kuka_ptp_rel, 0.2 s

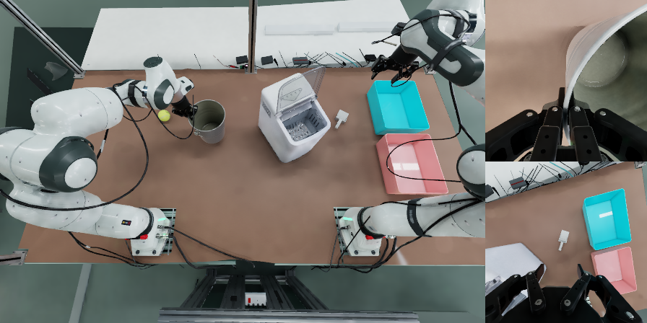R joints 5 -1 -6 -104 -1 104 16, 561 -540 384, 1 -1 -100, -29 -96 1, 77. L joints -8 7 -11 -126 -8 132 -12, 506 321 187, -4 -12 -99, -3 -99 12, 5. Camera -31 43 1066, 32 1 -95, 0 -100 -1

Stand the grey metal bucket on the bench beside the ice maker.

R: PTP_REL {A1 0.09, A2 -1.13, A3 0.39, A4 -4.44, A5 -0.79, A6 4.84, A7 1.69}
R: GRIP(71.9)
L: PTP_REL {A1 -1.13, A2 -1.13, A3 -0.97, A4 -1.51, A5 0.16, A6 0.40, A7 -1.84}
L: GRIP(0.1)
